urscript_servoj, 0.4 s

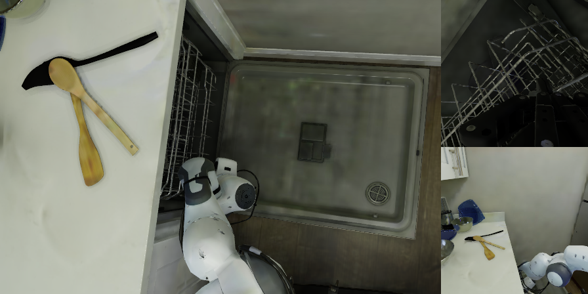R joints 35 101 7 -55 107 158 -104, 465 439 -520, 13 62 -77, -60 67 44, 0. Camera 455 0 856, 8 25 -96, 3 -97 -25
servoj([0.6168, 1.7579, 0.1208, -0.9664, 1.8591, 2.7641, -1.8104])
rq_move(255)

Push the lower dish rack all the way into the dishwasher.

servoj([0.5459, 1.6723, 0.1281, -1.1217, 1.9243, 2.7323, -1.9442])
rq_move(140)
